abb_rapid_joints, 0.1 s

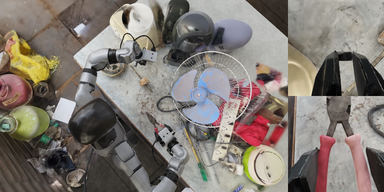R joints 22 -96 -6 -15 49 -12 60, 178 -177 69, 5 72 -69, 100 -6 2, 55. L joints -88 55 -57 9 -23 78 -62, 349 135 79, 21 -28 -94, -81 -59 0, 16. Camera 150 -93 938, 9 11 -99, 75 -66 -1
T_ROB_R: MoveAbsJ [22.2,-95.8,-6.1,-15.3,49.5,-12.3,60.0], vmax, fine, tool0;
T_ROB_R: g_MoveTo 55.3;
T_ROB_L: MoveAbsJ [-88.1,54.5,-57.5,8.8,-23.4,78.0,-62.5], vmax, fine, tool0;
T_ROB_L: g_MoveTo 16.0;

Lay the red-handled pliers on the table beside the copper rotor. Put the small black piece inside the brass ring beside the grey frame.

T_ROB_R: MoveAbsJ [5.6,-94.6,7.9,-24.3,48.6,-1.8,54.6], vmax, fine, tool0;
T_ROB_R: g_MoveTo 41.1;
T_ROB_L: MoveAbsJ [-87.2,60.5,-58.9,1.1,-24.6,79.8,-64.3], vmax, fine, tool0;
T_ROB_L: g_MoveTo 0.0;
